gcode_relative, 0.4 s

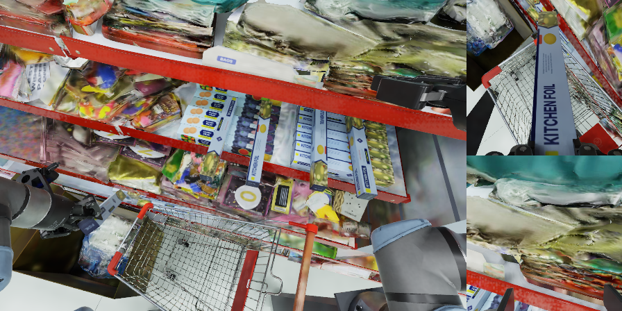R 374 -313 1450, 85 2 -53, 0 -100 -3, 87. L 316 314 1057, 7 -18 -98, 49 -85 19, 33. Camera 130 -12 1675, 50 -10 -86, -11 -99 5

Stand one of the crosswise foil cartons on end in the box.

T2 G91 G1 X20.3 Y86.7 Z-70.1 A-6.6 B14.8 C16.1 S0.4
